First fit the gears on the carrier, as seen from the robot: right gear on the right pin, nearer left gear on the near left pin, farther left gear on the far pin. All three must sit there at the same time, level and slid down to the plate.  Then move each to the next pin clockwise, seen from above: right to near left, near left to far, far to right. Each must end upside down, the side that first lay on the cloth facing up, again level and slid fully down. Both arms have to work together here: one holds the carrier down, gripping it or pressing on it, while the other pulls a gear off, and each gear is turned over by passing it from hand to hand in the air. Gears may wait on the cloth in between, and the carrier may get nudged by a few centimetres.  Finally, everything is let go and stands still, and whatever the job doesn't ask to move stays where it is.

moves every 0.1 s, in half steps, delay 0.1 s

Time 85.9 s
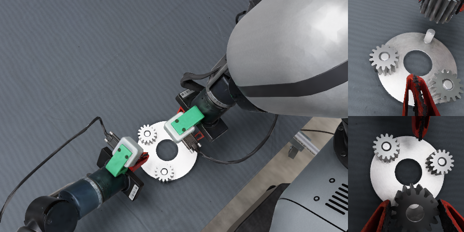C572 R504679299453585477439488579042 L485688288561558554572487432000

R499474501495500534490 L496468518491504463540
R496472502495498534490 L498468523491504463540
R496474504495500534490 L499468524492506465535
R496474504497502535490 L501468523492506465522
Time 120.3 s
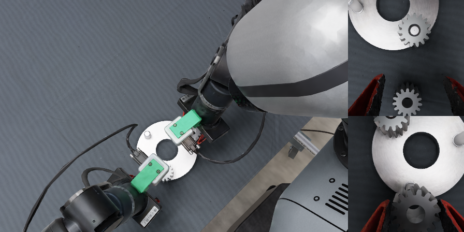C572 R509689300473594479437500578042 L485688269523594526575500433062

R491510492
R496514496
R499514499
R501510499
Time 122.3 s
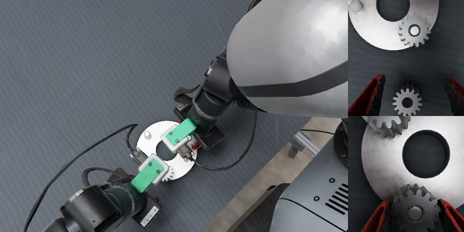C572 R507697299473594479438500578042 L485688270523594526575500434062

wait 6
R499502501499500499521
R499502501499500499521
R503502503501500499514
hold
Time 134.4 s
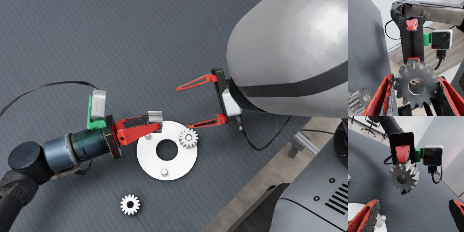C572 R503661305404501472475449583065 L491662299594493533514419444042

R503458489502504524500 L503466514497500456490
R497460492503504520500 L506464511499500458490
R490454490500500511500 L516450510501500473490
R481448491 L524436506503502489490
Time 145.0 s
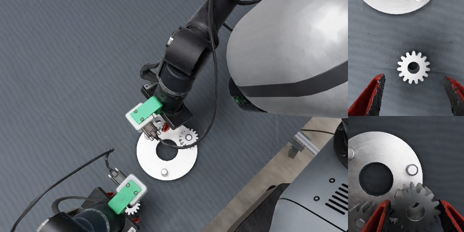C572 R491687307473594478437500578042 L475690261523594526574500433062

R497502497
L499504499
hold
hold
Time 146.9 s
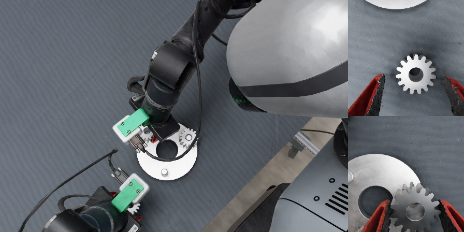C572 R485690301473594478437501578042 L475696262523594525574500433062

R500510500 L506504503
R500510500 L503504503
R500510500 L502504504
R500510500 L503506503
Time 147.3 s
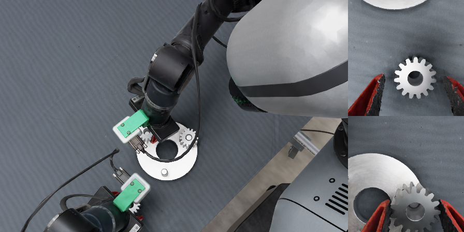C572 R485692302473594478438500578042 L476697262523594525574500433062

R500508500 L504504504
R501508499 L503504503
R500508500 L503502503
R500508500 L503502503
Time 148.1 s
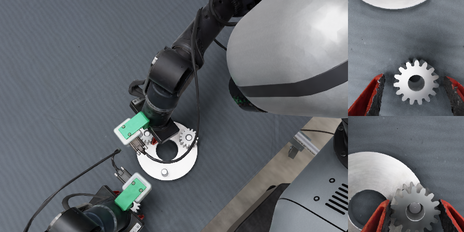C572 R485695302473594478437501578042 L476699263523594525574500433062

R500506500 L503502503
R500506500 L502502504
R500506500 L503502503
R500506500 L503502503
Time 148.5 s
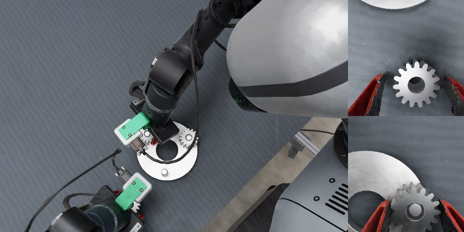C572 R485696302473594478438501578042 L476699263523594525574500433062

R500506500 L503504503
R500504500
R500504500
hold
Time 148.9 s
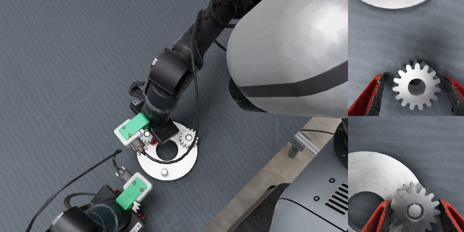C572 R484696302473594478437500578042 L476700263523594525574500433062

R501504501
R501504501
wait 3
R500504500501500499521 L500500500500500500466
R501504501501500499521 L500500500500500500466
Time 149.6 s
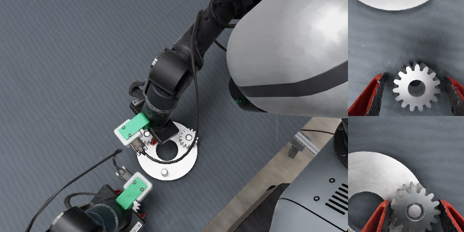C572 R484697301473594478437500578045 L477700263523594526574500433055

R501502501501500499514 L500500500500500500480
L500500500500500500487
L500500500500500500487
L500500500500500500487
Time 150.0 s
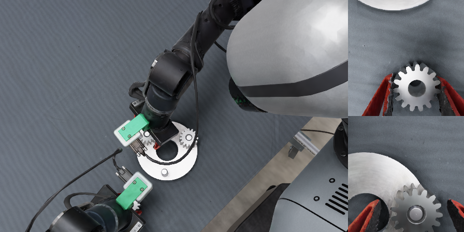C572 R484697301473594478437500578061 L477700263523594526574500433042

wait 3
R513486510 L500476500
R526474522 L500452500
R536460534 L502436504
R544454547 L502432507
R536464537 L503454508
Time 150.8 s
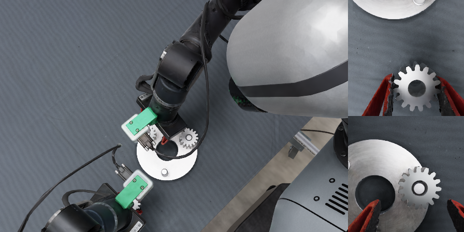C572 R490692304473594478436500577061 L477693263524594525575499433042

R525476529 L504476510
R520482522 L506490508
R520480519 L510492510
R519480521 L512492511
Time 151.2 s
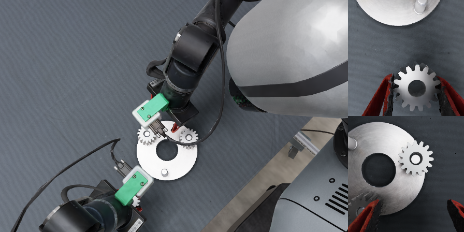C572 R495687309473594478436500577061 L478689264523594525575499434042

R513486515 L510492507
R513486515 L510492507
R517484514 L510494510
R517482517 L513494512
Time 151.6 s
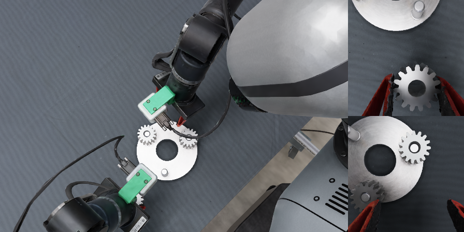C572 R497684311473594478436500577061 L479689265523594525575499434042

R516482518 L513494512
R509490511 L517494514
R503496506 L519494515
L520494514
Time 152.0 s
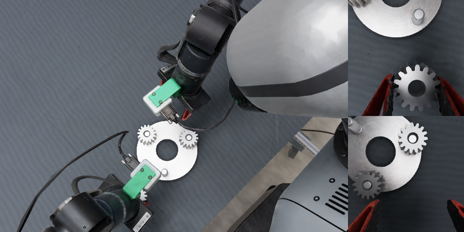C572 R500681313473594479437499577061 L481689267523594525575499434042

L517496514
L516496512
L517496511
L516496510
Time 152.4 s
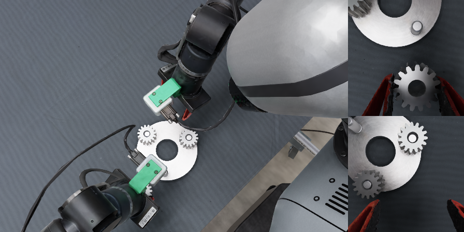C572 R500681313473594479437500577061 L484688269523594525575499434042

L514496508
L512498508
L512498508
L510498507
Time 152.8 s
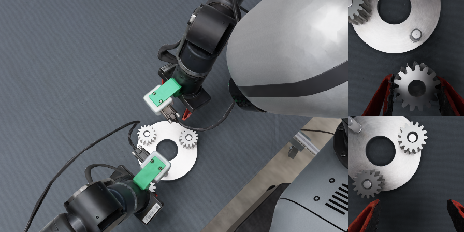C572 R500681314473594479437500577061 L485688271523594525575500434042

L509498505
L509498505
L507498504
L506498506
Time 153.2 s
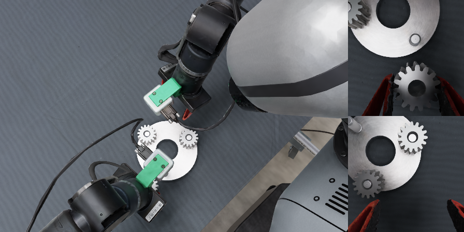C572 R500681314473594479437500577061 L487689272523594525575500434042

L506500506
L506500506
L506500506
L506502506
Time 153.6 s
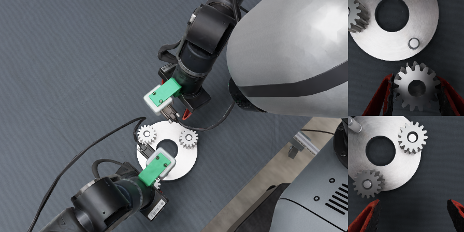C572 R500681314473594479437500577061 L488689272523594525575500433042

L506502506
L506500506
L504500507
L503500506
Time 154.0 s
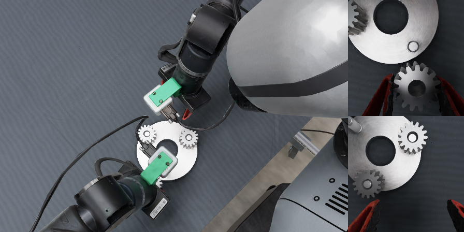C572 R500681314473594479437500577061 L489690273523594525575499433042

hold
hold
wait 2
L506500506
L510500512
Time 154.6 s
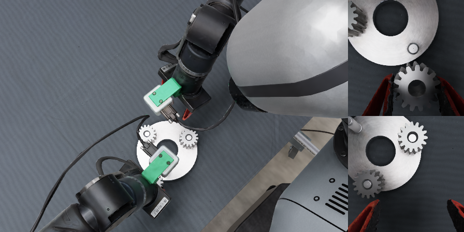C572 R500681314473594479437500577061 L489690273523594525575499433042

L515500517
L516500518
L515502517
L513502518
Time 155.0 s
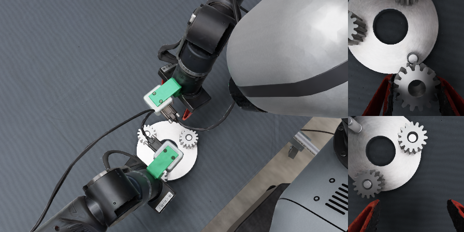C572 R500681314473594479437500577061 L491690276523594525575499434042

L515502517
L515502517
L514504514
L512508511
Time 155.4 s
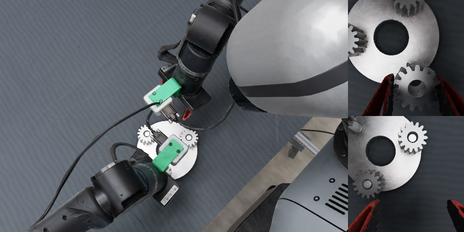C572 R500681314473594479437500577061 L493690279523594525575500434042

L506512506
L504514501
L501512499
L503510500
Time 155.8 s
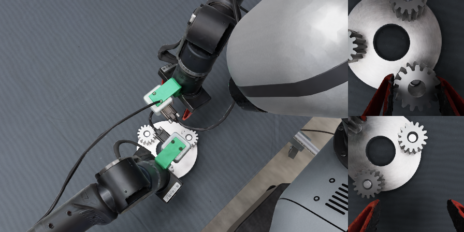C572 R500681314473594479437500577061 L494692280523594526575500434042

L501510501
L501510501
L501510501
L501510501
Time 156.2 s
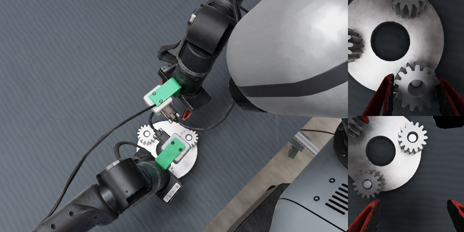C572 R500681314473594479437500577061 L494694280523594525575500434042

L503508500
L503506500
L503506500
L501508501
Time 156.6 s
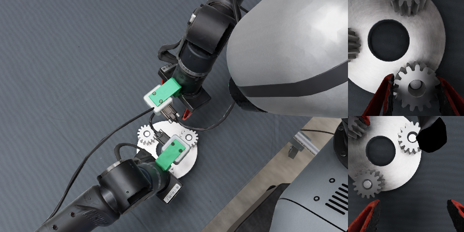C572 R500681314473594479437500577061 L494696280523594525575500434042

L501506501
L501506501
L501506501
L503506500
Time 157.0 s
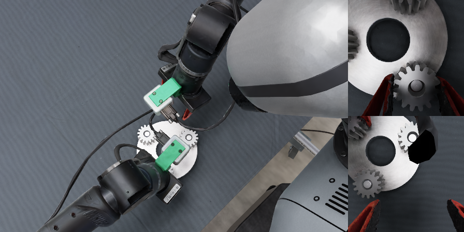C572 R500681314473594479437500577061 L494697280523594525575500434042

L503506500
L503508500
L501508501
L501504501
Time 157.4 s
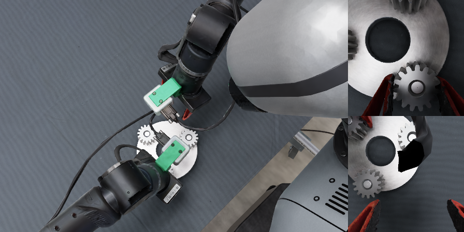C572 R500681314473594479437500577061 L494698280523594526575500434042

hold
hold
L503504500
hold
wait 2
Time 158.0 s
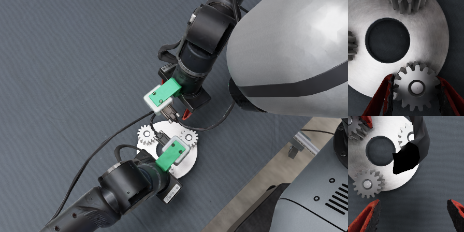C572 R500681314473594479437500577061 L494698281523594526575500433042

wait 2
L501502501500498500521
L501502501500498500521
L501502499499500499514
hold
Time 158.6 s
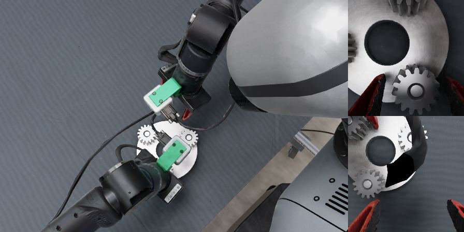C572 R500681314473594479437500577061 L495698281523594526575500433060

hold
hold
hold
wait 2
L488482486
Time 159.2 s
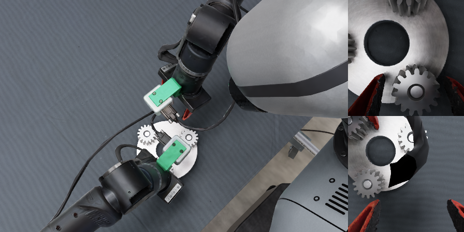C572 R500681314473594479437500577061 L495698281523594526575500433062

L477462472
L458446460
L449438455
L448442456
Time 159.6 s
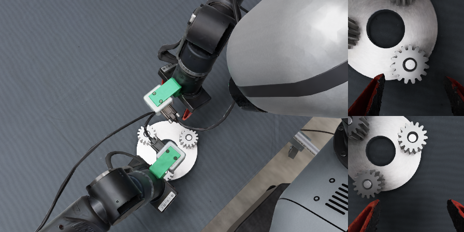C572 R500681314473594479437500577062 L492691275525594525574498433062

L451446462
L467468480
L483486495
L497496500
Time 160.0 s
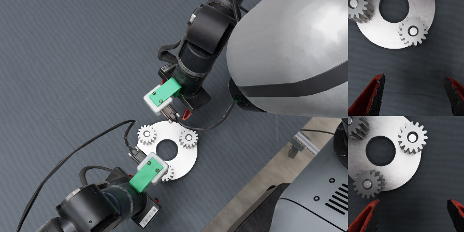C572 R500681314473594479437500577062 L484684269523594525575499434062

hold
hold
hold
hold
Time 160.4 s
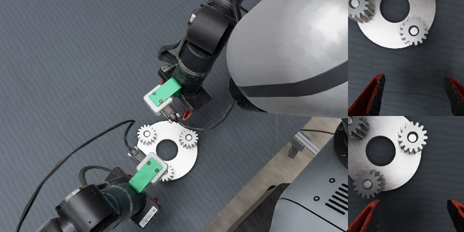C572 R500681314473594479437500577062 L484683269523594525575499434062

hold
hold
hold
hold
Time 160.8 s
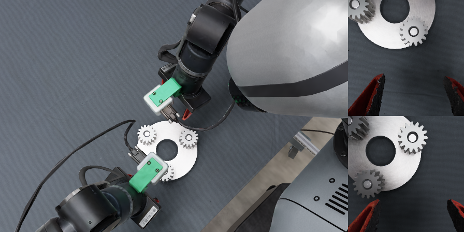C572 R500681314473594479437500577062 L484683269523594526575499434062

hold
hold
hold
hold
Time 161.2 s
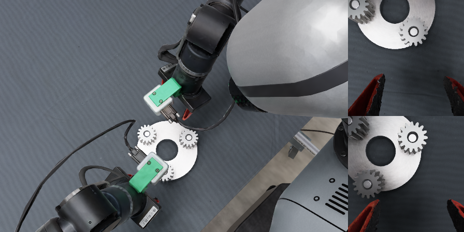C572 R500681314473594479437500577062 L484683269523594526575499434062

done
